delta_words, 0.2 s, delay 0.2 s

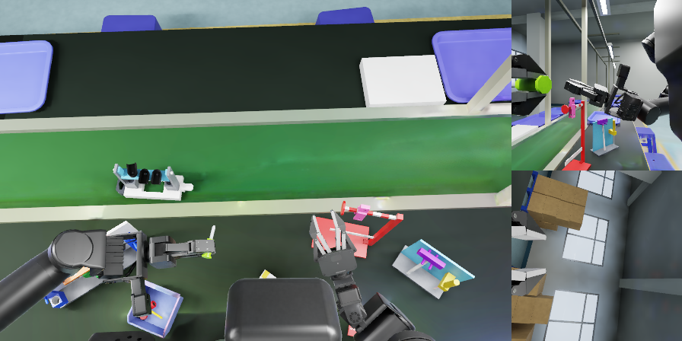R 140 875 245, -27 -34 90, 96 -19 22, 36. L -120 875 180, 99 0 11, 0 100 0, 15. Camera 1252, -2 92 38, 100 2 0

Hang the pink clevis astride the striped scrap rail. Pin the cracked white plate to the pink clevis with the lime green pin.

R left 67 down 9 near 15 tipaway 20 ccw 29 tipright 27 open 1 L right 0 tipaway 0 close 15
